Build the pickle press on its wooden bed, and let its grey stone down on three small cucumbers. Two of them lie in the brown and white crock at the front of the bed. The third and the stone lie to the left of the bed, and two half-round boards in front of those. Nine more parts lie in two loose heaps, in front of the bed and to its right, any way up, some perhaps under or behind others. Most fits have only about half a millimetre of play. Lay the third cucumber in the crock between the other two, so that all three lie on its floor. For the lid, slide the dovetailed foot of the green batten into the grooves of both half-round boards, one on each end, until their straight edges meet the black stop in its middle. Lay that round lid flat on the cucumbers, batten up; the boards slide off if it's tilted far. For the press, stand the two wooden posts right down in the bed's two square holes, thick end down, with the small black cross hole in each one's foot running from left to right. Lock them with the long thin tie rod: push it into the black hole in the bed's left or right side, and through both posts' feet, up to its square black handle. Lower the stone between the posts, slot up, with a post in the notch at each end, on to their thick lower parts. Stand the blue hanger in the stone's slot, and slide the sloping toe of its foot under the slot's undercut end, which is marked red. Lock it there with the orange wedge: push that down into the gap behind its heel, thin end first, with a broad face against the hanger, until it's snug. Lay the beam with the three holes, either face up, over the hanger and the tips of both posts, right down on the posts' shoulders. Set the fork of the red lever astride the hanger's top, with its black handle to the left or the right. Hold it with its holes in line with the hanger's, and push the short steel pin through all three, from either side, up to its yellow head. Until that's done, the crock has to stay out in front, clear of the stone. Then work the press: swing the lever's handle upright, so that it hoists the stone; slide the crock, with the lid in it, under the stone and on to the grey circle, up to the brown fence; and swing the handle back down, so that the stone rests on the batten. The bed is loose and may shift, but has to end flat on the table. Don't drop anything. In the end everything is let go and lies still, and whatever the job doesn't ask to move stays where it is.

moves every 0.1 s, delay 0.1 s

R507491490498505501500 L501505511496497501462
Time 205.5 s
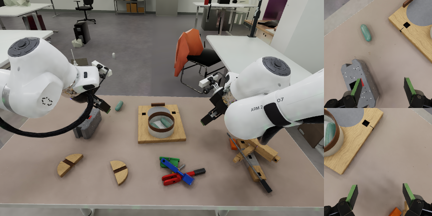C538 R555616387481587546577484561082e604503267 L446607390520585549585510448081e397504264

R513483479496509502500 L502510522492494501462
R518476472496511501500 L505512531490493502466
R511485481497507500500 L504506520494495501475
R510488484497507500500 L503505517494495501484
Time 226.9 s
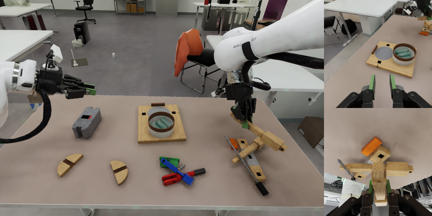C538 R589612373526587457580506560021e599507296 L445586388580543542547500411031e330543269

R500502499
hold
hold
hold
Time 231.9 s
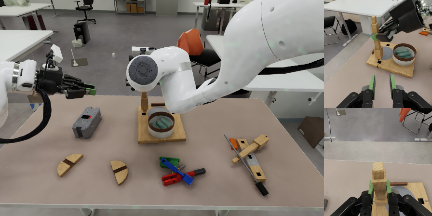C538 R486595417493556583600500509021e576514300 L445586388580543542547500411031e330543269

R497504499
R499502500
hold
hold
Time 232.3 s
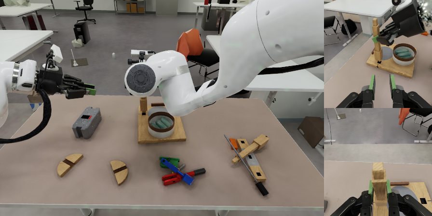C538 R485596417492554584600500509021e575515300 L445586388580543542547500411031e330543269

hold
R499499500
R499498501
R500501501
R500505500
R500507499
R499507500
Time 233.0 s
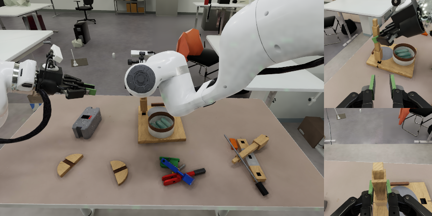C538 R485597417493554584600500509021e574515300 L445586388580543542547500411031e330543269

R499507500
R499506500
R499505500
R500506501
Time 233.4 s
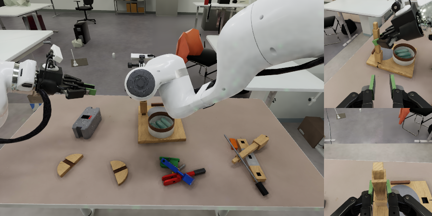C538 R485599417493554584600500509021e574516300 L445586388580543542547500411031e330543269

R500506501
R500507500
R500507500
R500506500
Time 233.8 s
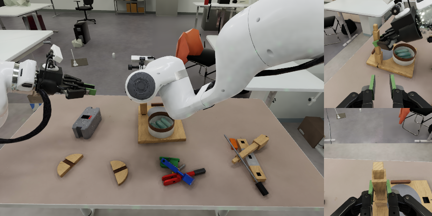C538 R485602417492554584600500509021e573516301 L445586388580543542547500411031e330543269

R500506500
R499506500
R499507500
R500505500
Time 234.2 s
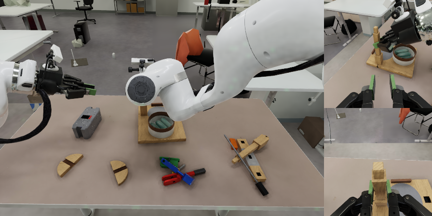C538 R485603417492553584600500509021e572517301 L445586388580543542547500411031e330543269

R500505500
R500505500
R500505500
R500505500
R500505500
R500505500
R500505500
R500502500
R500500500
R500500500500500500514
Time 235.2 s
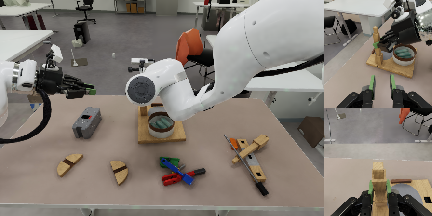C538 R485603417492553584600500509021e572517302 L445586388580543542547500411031e330543269

R500500500500500500514
R500500500500500500514
R500500500500500500506
hold
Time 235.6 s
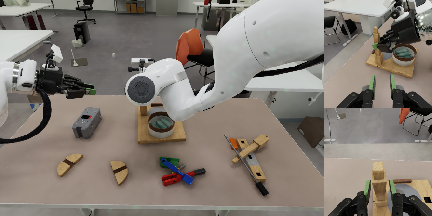C538 R485603417492553584600500509035e573516301 L445586388580543542547500411031e330543269

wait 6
R501492493
R501484486
R503475479
R504474478
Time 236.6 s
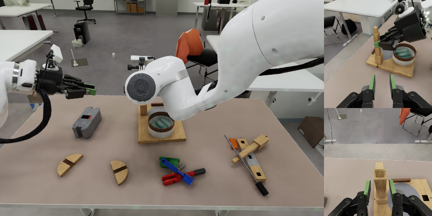C538 R485597413492553584600500510035e575514298 L445586388580543542547500411031e330543269

R503486487
R502497496
R500504501
hold
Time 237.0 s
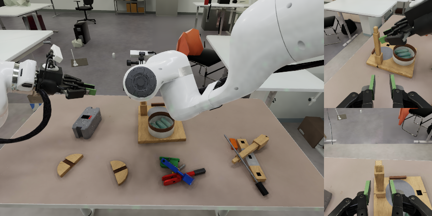C538 R486594409493553584600500509035e578512295 L445586388580543542547500411031e330543269

hold
hold
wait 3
R512504491496500498500
R523508481492500496500
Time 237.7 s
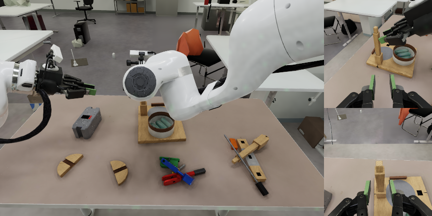C538 R486594409493554584600499509035e579511294 L445586388580543542547500411031e330543269

R530507475491500496500
R519503483494500498500
R518506485494500497500
R522508482492500496500
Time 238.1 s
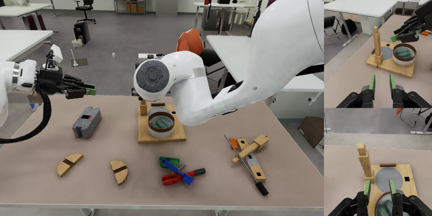C538 R495597401495563578599496509035e585508289 L445586388580543542547500411031e330543269

R529508476491501495500
R519503483494500497500
R517505484494500497500
R522508482492500496500
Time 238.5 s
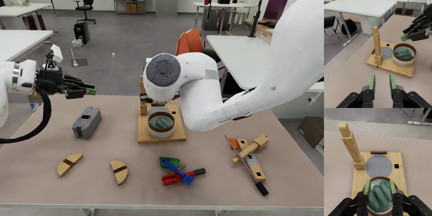C538 R504600393499571570599491510035e590505284 L445586388580543542547500411031e330543269

R530508475491501496500
R519503483494501498500
R518505484494500497500
R522508482492500496500
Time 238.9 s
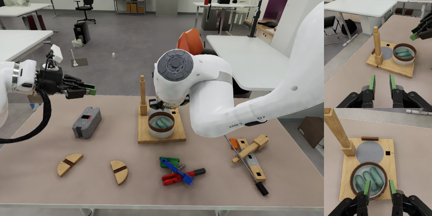C538 R513603385503579562599487511035e596504278 L445586388580543542547500411031e330543269

R529508476491501495500
R519503483494500497500
R517505484494500497500
R523508481492500497500
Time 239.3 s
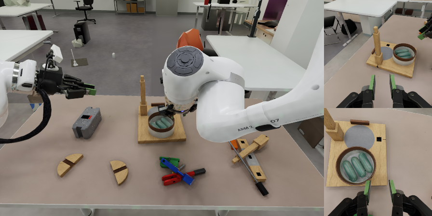C538 R522606377508584553598483512035e601503274 L445586388580543542547500411031e330543269

R530508476491501496500
R518503483494500498500
R516505484494500497500
R522508481492500496500
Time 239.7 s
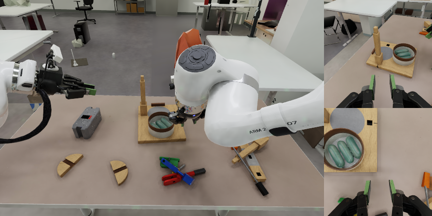C538 R531609370512589544597480514035e607503270 L445586388580543542547500411031e330543269

R529507476491500495500
R518502483494500498500
R517505484494501498500
R522508481492500496500
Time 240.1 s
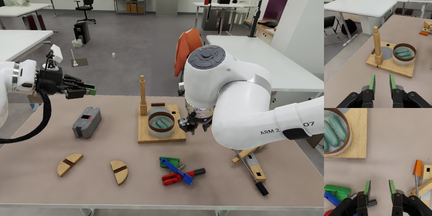C538 R540611363517592535596477515035e611503266 L445586388580543542547500411031e330543269

R528508475491500496500
R517503483494500498500
R517505484494500497500
R522508481492500496500
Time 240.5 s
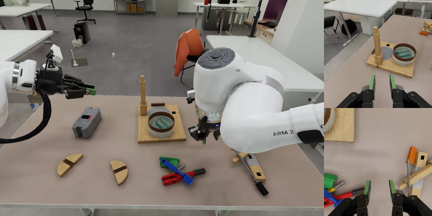C538 R549614355521594526595474518035e615503263 L445586388580543542547500411031e330543269

R528508476491501496500
R518503484494500498500
R517504484494500498500
R521508481492500497500
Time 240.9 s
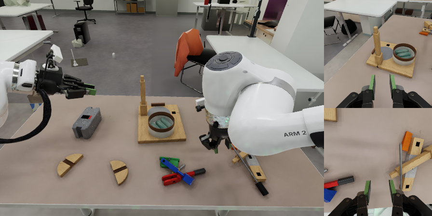C538 R558617346527595514593471521035e619504260 L445586388580543542547500411031e330543269

R528509476491500496500
R517504485494500497500
R517504485494500497500
R522506481492501496500
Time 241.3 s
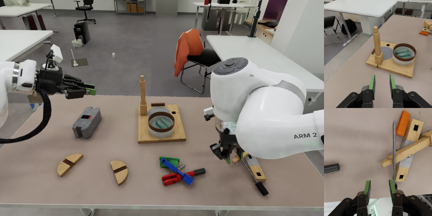C538 R567620339532595504592468524035e622505258 L445586388580543542547500411031e330543269

R527508477491501496500
R517504485495500498500
R514503488496500499500
R514504488495500498500
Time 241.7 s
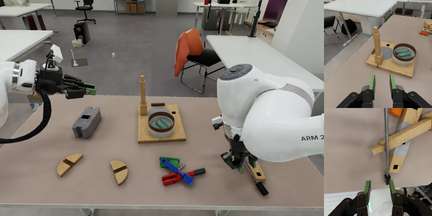C538 R575622331536593495590466526035e625506256 L445586388580543542547500411031e330543269

R514504488495500498500
R510503491497500499500
R508502492497500499500
R508502494
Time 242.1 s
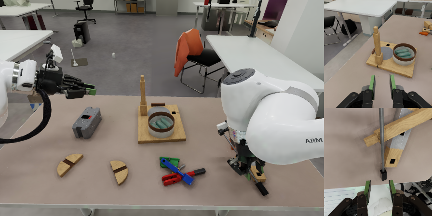C538 R580624327538592490590466528035e626507255 L445586388580543542547500411031e330543269

R506501495498500499500
R506501495498500499500
R506501495498501499500
R506502495498501500500
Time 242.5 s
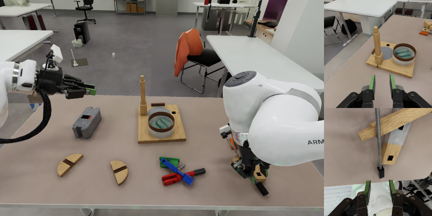C538 R582624325540591487589465529035e626507254 L445586388580543542547500411031e330543269

R504501496
R502500498
hold
hold
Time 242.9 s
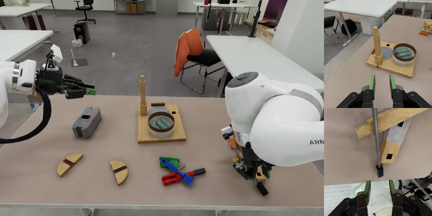C538 R583625325539591486589466529035e627507254 L445586388580543542547500411031e330543269

hold
R503500499497498505500
R506501499495496511500
R505501500497498508500
R505501499498498507500
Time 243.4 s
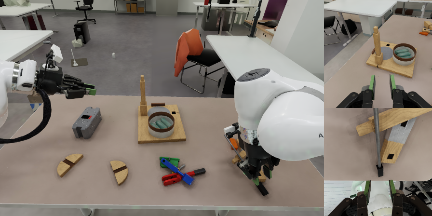C538 R585624324530594483591477533035e631509251 L445586388580543542547500411031e330543269

R503502499497496508500
R505501500497497509500
R507501499497497508500
R505501500496496509500
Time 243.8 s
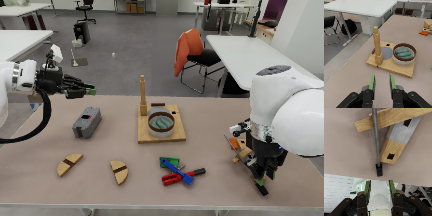C538 R587625324521596480591488539035e636512247 L445586388580543542547500411031e330543269

R504501501497498508500
R503500500499500504500
hold
hold
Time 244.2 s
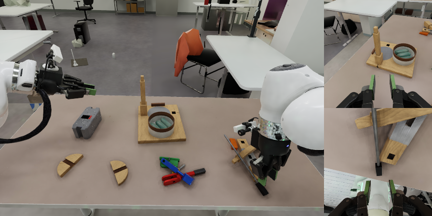C538 R588625324514596478591496540035e638514245 L445586388580543542547500411031e330543269

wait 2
R500510500500499501500
R501521499499499502500
R502528498
R503526499
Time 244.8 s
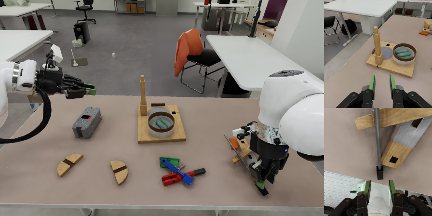C538 R588632323512596477591498541035e637512247 L445586388580543542547500411031e330543269

R502518499
R502514499
R501507500
R501503501
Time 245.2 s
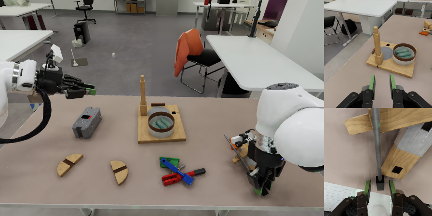C538 R588637322512597477591498541035e634510250 L445586388580543542547500411031e330543269

R501500501500500501466
R501500501500500501466
R501501500500500500470
R501501500500500500479
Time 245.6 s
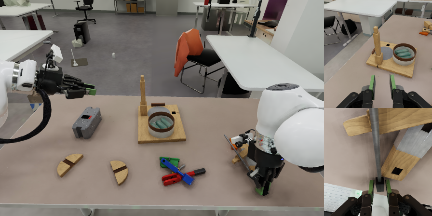C538 R588637322512597477591499541016e634510250 L445586388580543542547500411031e330543269

R501501500500500500485
R500501500500500500485
R500501500500500500485
R500501500
R500501500
R500501500
R500501500
R500492500
R500484500
R500474500
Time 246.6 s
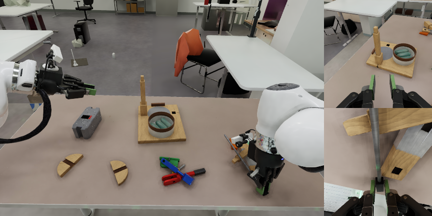C538 R588635323512597477591498541016e635511249 L445586388580543542547500411031e330543269

R500472499
R500472499
R500472499e513510489
R499482499e510507495
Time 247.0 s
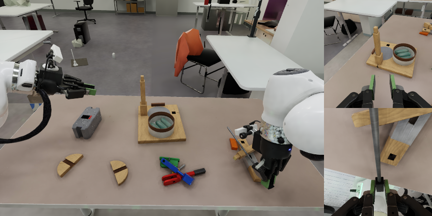C538 R589624323512597477591498541016e639515243 L445586388580543542547500411031e330543269

R498493499
hold
hold
R499498501
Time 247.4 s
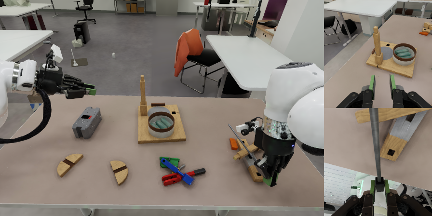C538 R589623322512597477591498541016e641516242 L445586388580543542547500411031e330543269

R499498500
hold
hold
hold
